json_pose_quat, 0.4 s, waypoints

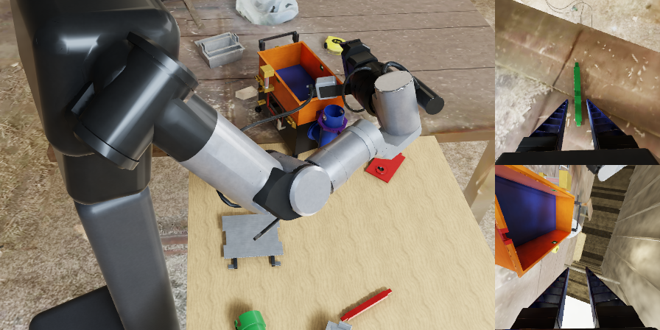R 518 17 275, 21 95 -24, -17 27 95, 34. L 119 577 14, -50 -2 -87, -3 100 0, 39. Camera -108 -718 895, 32 61 -73, 89 -46 0
{"right": {"position": [0.518, 0.017, 0.275], "rotation": [0.136, -0.004, 0.786, 0.603], "gripper": 0.034}, "left": {"position": [0.119, 0.577, 0.014], "rotation": [0.259, 0.016, -0.966, 0.006], "gripper": 0.039}}

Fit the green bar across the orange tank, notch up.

{"left": {"position": [0.116, 0.577, 0.012], "rotation": [0.259, 0.018, -0.966, 0.006], "gripper": 0.038}}
